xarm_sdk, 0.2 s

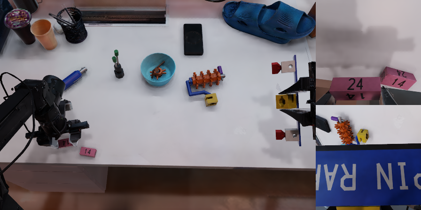R 353 -275 231, 36 53 -77, -87 -10 -48, 34. L 282 304 49, -17 -3 -99, 24 -97 -1, 46. Camera 17 -3 843, 46 5 -89, 5 -100 -3
right.set_servo_cartesian([352.7, -274.9, 230.6, -147.8, 25.2, -68.4])
right.set_gripper_position(329)
left.set_servo_cartesian([282.4, 304.2, 49.2, -179.6, 9.9, 14.1])
left.set_gripper_position(444)

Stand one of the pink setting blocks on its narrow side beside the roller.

right.set_gripper_position(225)
left.set_servo_cartesian([293.4, 269.7, 57.0, -179.8, 2.3, 14.9])
left.set_gripper_position(346)
